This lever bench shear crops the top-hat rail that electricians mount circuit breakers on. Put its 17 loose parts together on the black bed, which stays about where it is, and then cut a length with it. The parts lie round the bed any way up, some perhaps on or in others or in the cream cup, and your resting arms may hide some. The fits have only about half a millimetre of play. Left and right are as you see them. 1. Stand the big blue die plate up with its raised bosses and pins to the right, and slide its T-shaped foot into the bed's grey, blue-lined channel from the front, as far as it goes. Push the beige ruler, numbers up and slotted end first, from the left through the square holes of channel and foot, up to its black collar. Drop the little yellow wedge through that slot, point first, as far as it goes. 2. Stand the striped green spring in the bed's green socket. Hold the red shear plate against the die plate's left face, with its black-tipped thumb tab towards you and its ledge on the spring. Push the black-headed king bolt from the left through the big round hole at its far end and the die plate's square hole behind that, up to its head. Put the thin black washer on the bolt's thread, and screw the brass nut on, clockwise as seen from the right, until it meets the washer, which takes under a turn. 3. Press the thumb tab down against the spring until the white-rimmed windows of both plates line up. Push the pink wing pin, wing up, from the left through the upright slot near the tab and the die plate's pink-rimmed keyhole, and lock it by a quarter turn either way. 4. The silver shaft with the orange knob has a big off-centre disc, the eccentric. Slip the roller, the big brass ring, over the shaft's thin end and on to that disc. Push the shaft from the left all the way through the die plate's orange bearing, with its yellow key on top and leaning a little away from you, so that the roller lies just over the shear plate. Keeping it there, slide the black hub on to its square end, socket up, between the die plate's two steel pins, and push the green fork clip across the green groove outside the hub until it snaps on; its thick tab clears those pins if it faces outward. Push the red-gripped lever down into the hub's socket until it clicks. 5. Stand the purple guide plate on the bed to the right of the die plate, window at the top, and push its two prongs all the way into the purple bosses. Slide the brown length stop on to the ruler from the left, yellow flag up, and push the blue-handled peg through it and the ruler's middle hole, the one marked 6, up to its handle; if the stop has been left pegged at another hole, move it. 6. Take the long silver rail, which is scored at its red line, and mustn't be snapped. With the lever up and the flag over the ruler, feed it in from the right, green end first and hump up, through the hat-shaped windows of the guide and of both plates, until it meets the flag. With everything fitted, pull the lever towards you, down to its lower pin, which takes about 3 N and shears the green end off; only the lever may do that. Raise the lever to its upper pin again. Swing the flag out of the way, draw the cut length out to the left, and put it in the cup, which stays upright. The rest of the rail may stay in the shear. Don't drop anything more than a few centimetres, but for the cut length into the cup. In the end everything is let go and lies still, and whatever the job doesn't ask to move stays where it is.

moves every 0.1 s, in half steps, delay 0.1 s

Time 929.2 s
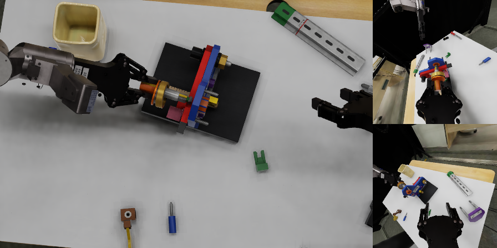C579 R555729305448570549585538536055e620654203 L484740312590543493472545415018e388677253

R516510500503500495500
R518512499503498493500
R512508498
R508504501
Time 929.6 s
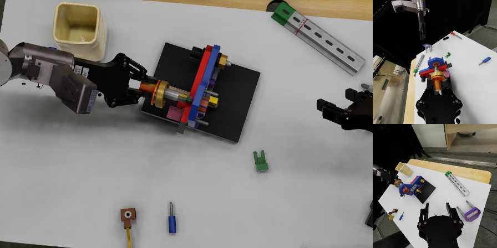C579 R557731305449570550586535538055e621654203 L484740312590543493472545415018e388677253

R504502501
R504502499
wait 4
L504500497
L510498497
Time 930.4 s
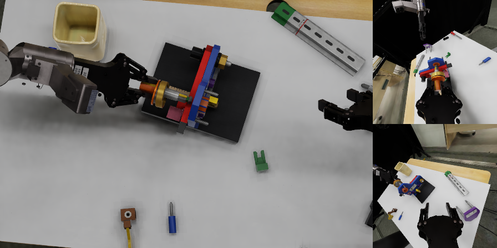C579 R558731305450570550586535538055e621654203 L484740312590544493472545415018e388677253

L513496494
L515496494
L513498494
L513498494
